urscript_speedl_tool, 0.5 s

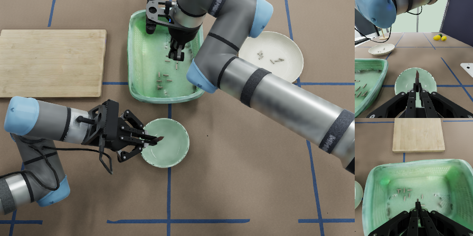R -6 722 463, -21 98 0, 0 0 100, 4. L -59 717 204, 82 58 -1, -1 0 -100, 11. Camera 796, 1 94 35, 100 -1 0

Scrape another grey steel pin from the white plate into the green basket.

speedl(in_tool([-0.002, 0.002, -0.001, 0.00, 0.00, 0.00]), a=5) # right
rq_move(178) # right
speedl(in_tool([0.000, 0.000, 0.000, 0.00, 0.00, 0.00]), a=5) # left
rq_move(254) # left
